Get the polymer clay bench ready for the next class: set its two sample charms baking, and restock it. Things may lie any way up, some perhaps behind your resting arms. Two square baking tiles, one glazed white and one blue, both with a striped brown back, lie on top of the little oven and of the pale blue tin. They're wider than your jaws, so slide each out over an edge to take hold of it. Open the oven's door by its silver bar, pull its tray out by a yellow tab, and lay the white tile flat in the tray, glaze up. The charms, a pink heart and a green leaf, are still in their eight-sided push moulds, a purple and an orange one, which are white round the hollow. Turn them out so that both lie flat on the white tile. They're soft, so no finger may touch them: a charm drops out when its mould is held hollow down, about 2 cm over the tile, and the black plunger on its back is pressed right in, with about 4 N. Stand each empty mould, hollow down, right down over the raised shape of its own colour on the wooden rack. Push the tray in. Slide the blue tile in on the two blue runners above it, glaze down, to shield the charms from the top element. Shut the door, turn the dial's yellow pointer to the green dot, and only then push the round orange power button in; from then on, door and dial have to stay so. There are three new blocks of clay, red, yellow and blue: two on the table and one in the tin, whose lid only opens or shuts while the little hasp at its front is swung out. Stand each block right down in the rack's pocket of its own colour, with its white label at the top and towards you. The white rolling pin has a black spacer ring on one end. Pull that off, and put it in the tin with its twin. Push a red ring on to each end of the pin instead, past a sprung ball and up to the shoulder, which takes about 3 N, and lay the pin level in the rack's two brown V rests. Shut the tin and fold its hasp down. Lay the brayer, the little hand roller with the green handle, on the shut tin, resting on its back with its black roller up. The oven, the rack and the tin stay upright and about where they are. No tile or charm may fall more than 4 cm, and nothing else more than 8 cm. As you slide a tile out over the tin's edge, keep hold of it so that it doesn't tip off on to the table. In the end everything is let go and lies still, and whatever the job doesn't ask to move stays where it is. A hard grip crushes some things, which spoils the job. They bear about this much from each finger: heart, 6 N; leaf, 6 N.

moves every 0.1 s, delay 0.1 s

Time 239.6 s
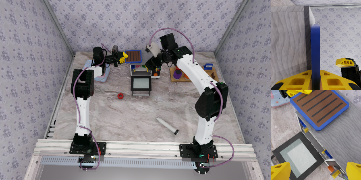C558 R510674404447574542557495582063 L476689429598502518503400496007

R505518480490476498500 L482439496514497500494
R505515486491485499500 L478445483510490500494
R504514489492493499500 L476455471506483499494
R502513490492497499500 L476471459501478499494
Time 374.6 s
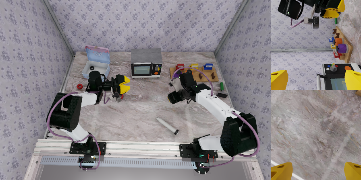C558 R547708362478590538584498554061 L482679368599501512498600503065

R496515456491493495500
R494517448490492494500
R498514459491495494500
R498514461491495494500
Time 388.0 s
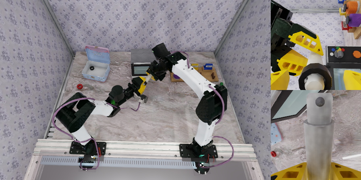C558 R510685387461587531571550450024 L504681373577495563502600506057

L501499501500500499478
L500500500500500499469
L500499500500500499479
R501499501 L499500499500500499489
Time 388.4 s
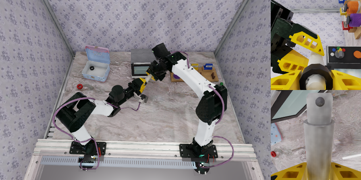C558 R510685387461587531571550450024 L504680373577495563502600506031

R501499502501501500490 L499500499500500499489
R503499504502502499490 L498500497500500499489
R504498506502502499490 L497499495
R505498507503503498490 L495500493
R505498508503503498490 L494500491
R506498508503503498490 L493500489
R507498509503504498490 L492500487
R506498508503503499490 L491500485
R504497506 L492499484
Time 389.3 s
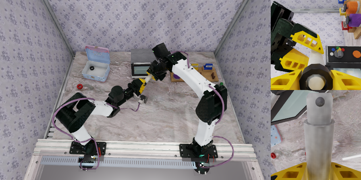C558 R511685387462587532571550449024 L503681372577495563502600506031

R503497505 L489501480500501500490
R502498504 L487501478
R501498503 L486498478500501499490
R501498503 L491495482
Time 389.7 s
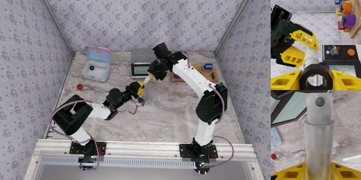C558 R512685388462587533570550449024 L500683368577497563501600504031

R501498503 L492495484
R501498502 L492497485
L491498484
L492498484
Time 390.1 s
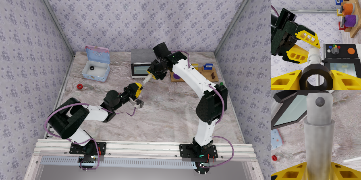C558 R512684389463586534570550449024 L497681365577495563502600505031

L492498485
L492499485
L493500487
L495502489
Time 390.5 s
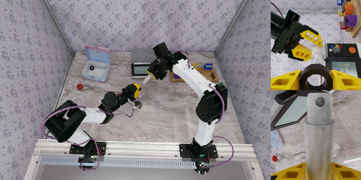C558 R512684389463586535570550449024 L496680363577494563503600506031

L497503491
L497504491
L497504491
L497504491
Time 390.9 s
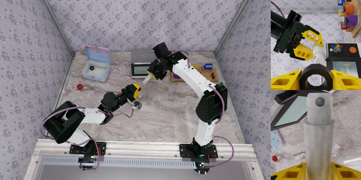C558 R512684389463586535570550449024 L495680363577494563502600506031

L499502493
L500501496
L500501498
hold
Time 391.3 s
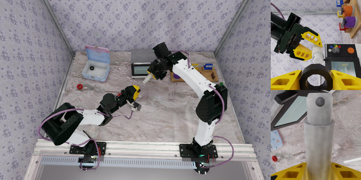C558 R512684389463586535570550449024 L495681361578495562502600505031

hold
hold
hold
L489503508495495496490
L478506516490490493490
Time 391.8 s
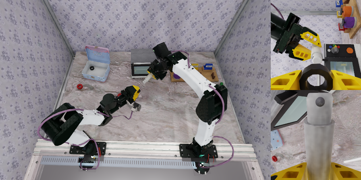C558 R512684389463586535570550449024 L495681361578496563503600504031

L469508523485486490490
L463507528483484489490
L462507528482483488490
L463510527481483488490
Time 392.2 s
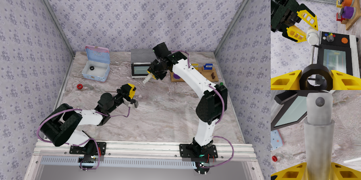C558 R512685389463586535570550449024 L485683369567500574514598488031

L464513526480483488490
L464514526480483488490
L463512527480483488490
L464509528481483488490
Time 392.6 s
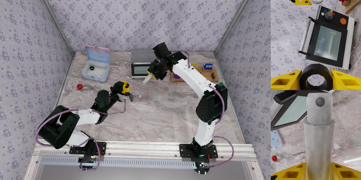C558 R512684389463586535570550449024 L474689376554511584527592471031

L465506529482484487490
L466502530482484487490
L466502530482484487490
L466503529482484487490
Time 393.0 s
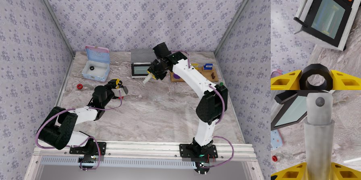C558 R512684389463586535570550449024 L464691384542521588540583461031

L466505528482484487490
L466508527481484488490
L466510527481484488490
L466514527480484488490
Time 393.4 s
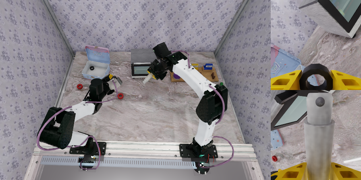C558 R512684389463586535570550449024 L452691393529533590559568456031

L465517526479484488490
L465518526478484488490
L466517525478485488490
L466517525478485487490
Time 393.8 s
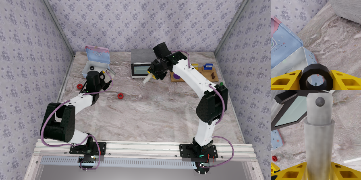C558 R512684389463586535570550449024 L441695402517548586573553456031

L466519523478485487490
L467520522478486487490
L469520521478486486490
L469520520478486486490
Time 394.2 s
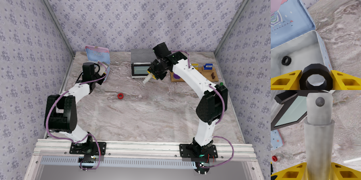C558 R512684389463586535570550449024 L431697409509560579584538461031

L469520519478486486490
L469520518478486486490
L470522517478487486490
L471524516478487485490
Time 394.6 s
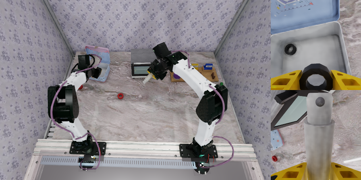C558 R512684389463586535570550449024 L420700417504572569593522470031

L480532516479491487490
L488540515481494489490
L498546513484498492490
L503544512487501494490
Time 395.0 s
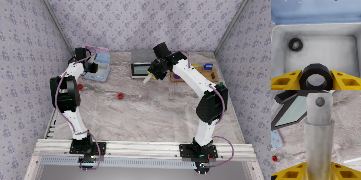C558 R512684389463586535570550449024 L415710424505583555597510477031

L504534510491502495490
L504526511494502496490
L503522511496502496490
L503521511496502497490
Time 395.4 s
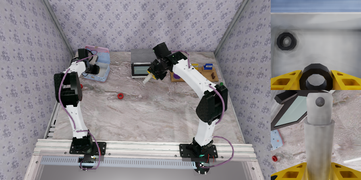C558 R512684389463586535570550449024 L415716427506586551597507477031

L504522510496502497490
L504518508496502497490
L504517507496503497490
L505517507497503497490
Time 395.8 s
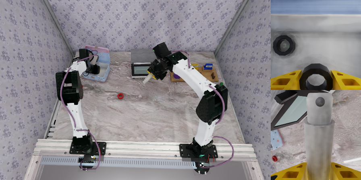C558 R512684389463586535570550449024 L415719429506586550597507477031

L505519507496503497490
L506520506496503497490
L506518506497503497490
L505515504497503497490
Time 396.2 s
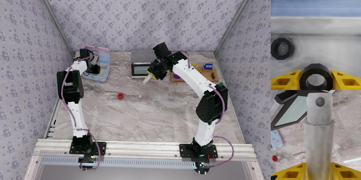C558 R512684389463586535570550449024 L415721430506587549597506477031

L505512504498503497490
L504512504498503497490
L504512503498503498490
L504512503498503498490
L503511502498502498490
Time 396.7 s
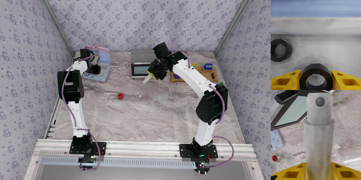C558 R512684389463586535570550449024 L416723430508587548597505476031

L503507501
L502502500
L501499500
hold
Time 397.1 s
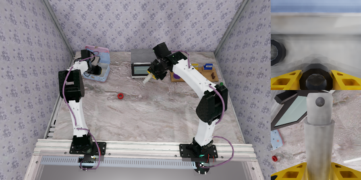C558 R512684389463586535570550449024 L416725431509588547597503475031

hold
hold
hold
L499500500499500500514
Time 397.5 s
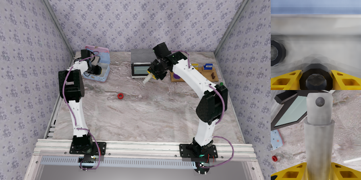C558 R512684389463586535570550449024 L416724431509588547597503475032

L499499500
L499500500500500500508
L499502499
L499497496500500500500
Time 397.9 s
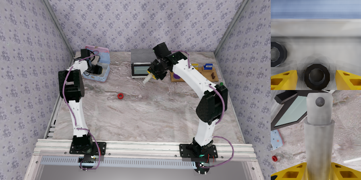C558 R512684389463586535570550449024 L416724431509588547597503475043

L499490494501500500500
L497481490503499501500
L496472487504499501500
L495459484507498501500
L494445487510498502500
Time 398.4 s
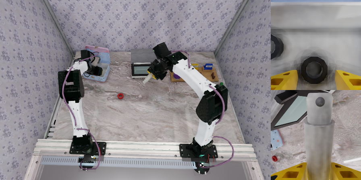C558 R512684389463586535570550449024 L417723428509588546597503475043

L494438485512498502500
L492439484511497501500
L488447479509494501500
L484454477506492500500
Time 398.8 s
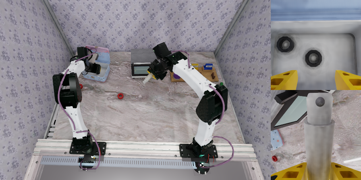C558 R512684389463586535570550449024 L416706424508583555597507475043

L476471472501487499500
L470483469497483497500
L465496465493479496500
L463501462491477496500
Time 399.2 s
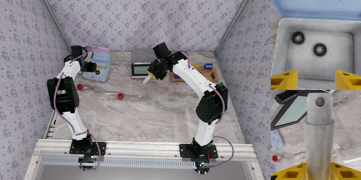C558 R512684389463586535570550449024 L409702417505584553599502487043

L464502462490476496505
L466501462490474496505
L471500466490475495505
L475500469490475495500
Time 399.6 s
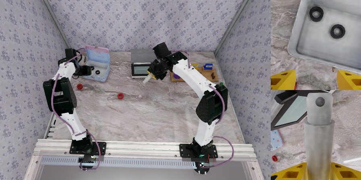C558 R512684389463586535570550449024 L401706410500589545600497505048

L480500473490477496500
L482499478491478496500
L482499483492479497500
L481500486492478497500
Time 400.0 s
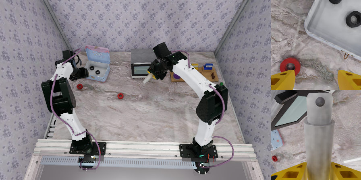C558 R512684389463586535570550449024 L397707404499594535597492524048

L481505486490478496506
L482510485488477496506
L483511484487476496505
L484509483487477497500
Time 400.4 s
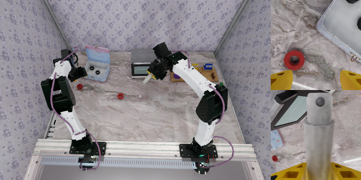C558 R512684389463586535570550449024 L394710402499597526590490542055

L486506485490481499500
L486505484491483500500
L486505484490483500500
L485504485490483500500
